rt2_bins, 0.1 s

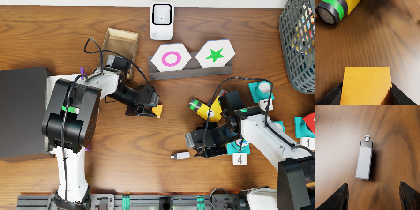R 176 -101 59, -18 62 -77, 96 27 0, 49. L 309 28 31, -24 -80 -56, -97 25 6, 39. Camera 26 34 900, 33 -2 -94, 0 -100 2

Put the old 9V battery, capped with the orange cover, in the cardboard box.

0 128 128 128 128 128 128 125 128 128 128 128 128 128 255
